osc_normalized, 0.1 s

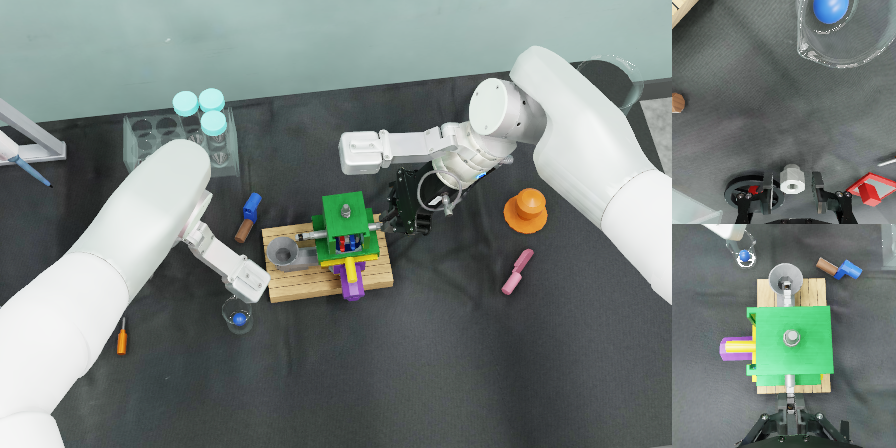R 553 -51 121, -2 49 -87, 100 4 1, 7. L 573 266 34, 16 22 -96, -83 56 -1, 37. Camera 86 69 1083, 44 -5 -90, -11 -99 0

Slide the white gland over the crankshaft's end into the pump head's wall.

[0.000, 0.000, 0.000, 0.000, 0.000, 0.000, 1.00, 0.001, 0.000, -0.004, 0.000, 0.000, 0.000, -0.07]
